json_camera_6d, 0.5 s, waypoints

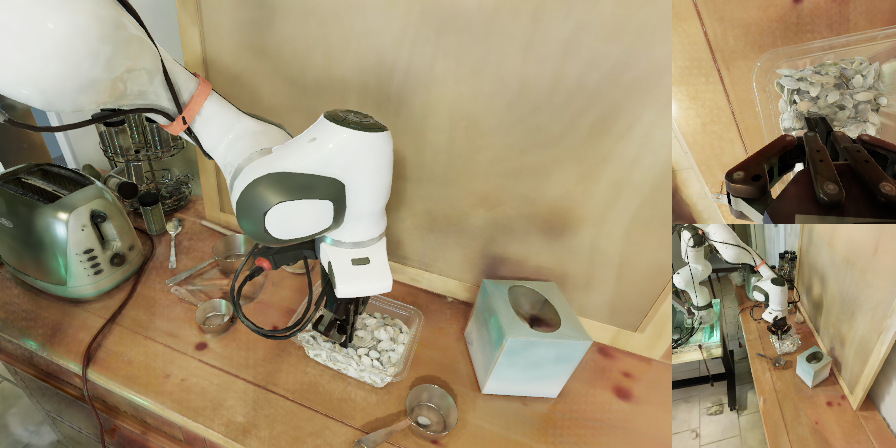R 11 175 586, -4 82 57, 56 -45 69, 10. Camera 528, 4 -82 -57
{"arm": {"position": [0.011, 0.175, 0.586], "rotation": [-0.826, -0.347, 0.444, 0.562, -0.452, 0.693], "gripper": 0.010}}

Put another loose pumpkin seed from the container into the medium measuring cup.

{"arm": {"position": [0.038, 0.150, 0.552], "rotation": [-0.826, -0.354, 0.439, 0.562, -0.453, 0.692], "gripper": 0.000}}
